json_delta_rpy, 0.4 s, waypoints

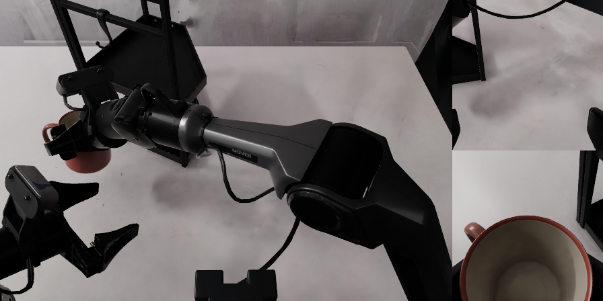R 315 235 160, 47 64 -60, 67 -71 -23, 81. L 155 155 168, 63 -66 -41, -69 -72 9, 99. Camera -102 -19 638, 62 0 -79, 1 -100 0

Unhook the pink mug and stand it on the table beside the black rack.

{"right": {"position": {"x": 20.8, "y": 31.8, "z": -50.5}, "rotation": {"roll": -6.4, "pitch": -5.9, "yaw": 3.9}, "grip": 0.55}, "left": {"position": {"x": -14.4, "y": -5.1, "z": -7.1}, "rotation": {"roll": 1.3, "pitch": 1.6, "yaw": -0.9}}}
